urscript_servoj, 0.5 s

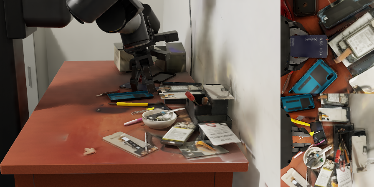R joints -37 -48 82 -120 -114 12 -75, 296 -111 100, 26 0 -97, 0 -100 0, 23. L joints -41 47 -81 -97 95 59 40, 278 209 7, 0 0 -100, -55 -83 0, 74. Camera 195 -1340 460, 5 95 -30, 100 -5 0
servoj([-0.6388, -0.8321, 1.4350, -2.0875, -1.9821, 0.2098, -1.3076]) # right
rq_move(200) # right
servoj([-0.7152, 0.8263, -1.4148, -1.6900, 1.6602, 1.0281, 0.7067]) # left
rq_move(78) # left

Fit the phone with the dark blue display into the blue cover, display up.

rq_move(202) # right
servoj([-0.6796, 0.9145, -1.3393, -1.8652, 2.0033, 0.9258, 1.0404]) # left
rq_move(104) # left
